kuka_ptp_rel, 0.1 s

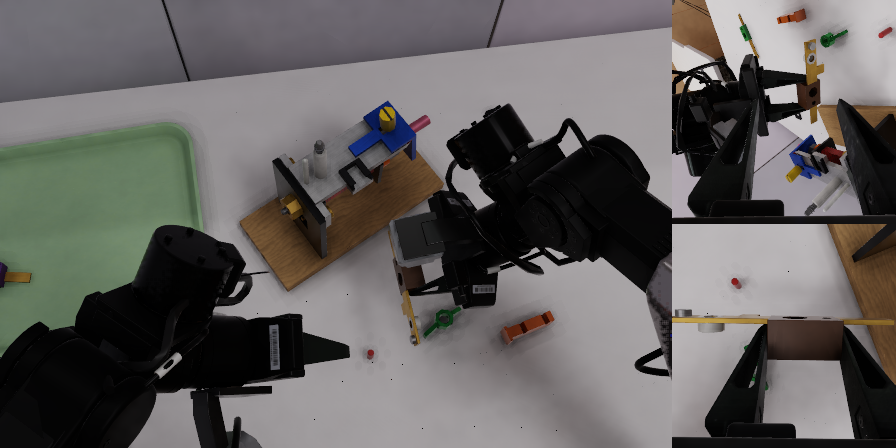R joints 28 117 -101 55 32 -64, 311 -72 114, 0 65 -76, 99 8 7, 40. L joints -39 95 -91 47 -32 135, 220 42 226, 2 -76 -65, 14 64 -75, 47. Camera 71 47 912, 36 -5 -93, -14 -99 0

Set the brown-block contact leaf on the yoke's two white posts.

R: PTP_REL {A1 0.49, A2 -0.10, A3 -0.29, A4 0.38, A5 1.58, A6 -3.53}
R: GRIP(0.0)
L: GRIP(48.0)
